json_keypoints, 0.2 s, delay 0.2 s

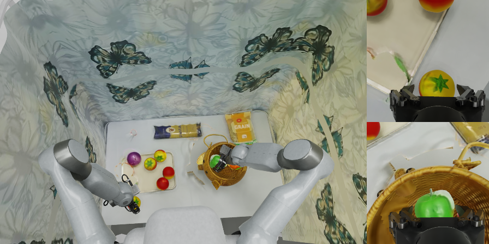R 414 -224 51, 15 28 -95, 87 -50 0, 88. L 226 238 33, 1 0 -100, -86 -51 0, 89. Camera 76 -46 1386, 41 -1 -91, -6 -100 -2
{"right": {"points": [395.2, -257.0, 165.0, 366.4, -197.1, 51.4, 460.6, -250.8, 50.9]}, "left": {"points": [225.4, 238.0, 153.2, 179.1, 210.2, 33.0, 272.8, 265.2, 33.3]}}

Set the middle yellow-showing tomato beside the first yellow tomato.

{"right": {"points": [389.0, -269.5, 205.2, 359.8, -209.3, 91.6, 454.8, -263.6, 91.1]}, "left": {"points": [225.6, 237.6, 167.1, 179.0, 209.5, 46.9, 273.4, 264.7, 47.2]}}
